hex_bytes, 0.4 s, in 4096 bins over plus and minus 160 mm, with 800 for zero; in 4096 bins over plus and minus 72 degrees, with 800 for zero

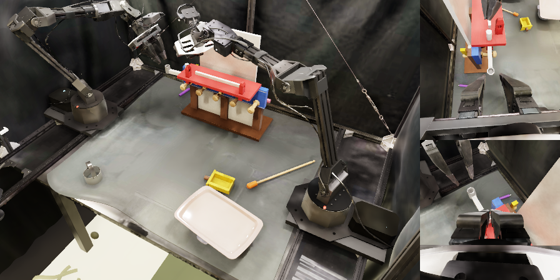R -75 567 1056, -37 70 62, 86 0 51, 0. L -181 612 1114, 61 72 -34, -48 0 -88, 29. Camera 855, 0 68 74, 100 0 0

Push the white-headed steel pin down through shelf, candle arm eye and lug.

7FD8057FC800800800FFF800800800800800800817
